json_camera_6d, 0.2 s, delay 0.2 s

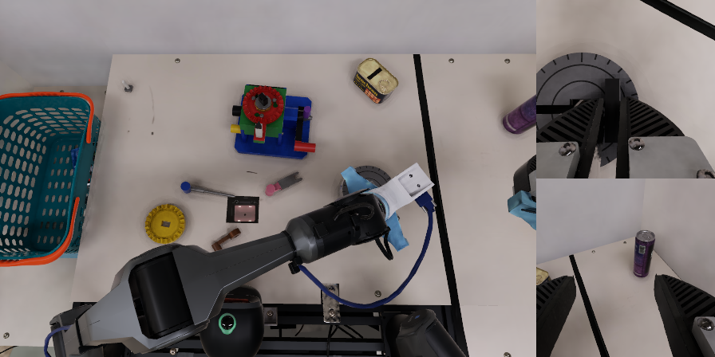R 397 -4 411, 40 -69 60, 90 41 -14, 68. L 224 49 635, 43 -1 90, 52 82 -24, 12. Camera 685, -1 -29 -96
{"right": {"position": [0.397, -0.004, 0.411], "rotation": [0.148, -0.595, -0.790, 0.903, 0.407, -0.137], "gripper": 0.068}, "left": {"position": [0.224, 0.049, 0.635], "rotation": [0.736, -0.572, -0.362, 0.520, 0.820, -0.237], "gripper": 0.012}}

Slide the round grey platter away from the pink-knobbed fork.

{"right": {"position": [0.397, -0.004, 0.411], "rotation": [0.149, -0.595, -0.790, 0.903, 0.408, -0.136], "gripper": 0.069}, "left": {"position": [0.224, 0.048, 0.633], "rotation": [0.737, -0.567, -0.369, 0.514, 0.824, -0.239], "gripper": 0.000}}
